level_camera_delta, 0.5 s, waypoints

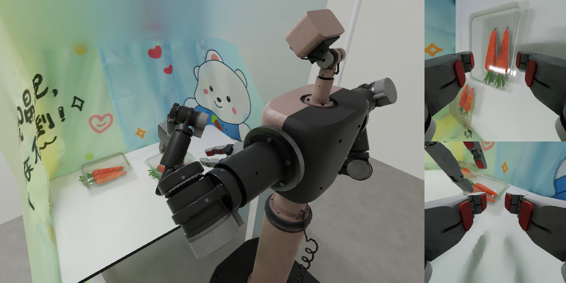R -37 702 889, -84 37 39, 38 -11 92, 49. L -202 705 870, -19 87 46, 64 47 -61, 106. Camera 795, 0 56 83, 100 0 0

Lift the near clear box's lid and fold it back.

R500500500500500500504 L493461505510497506499
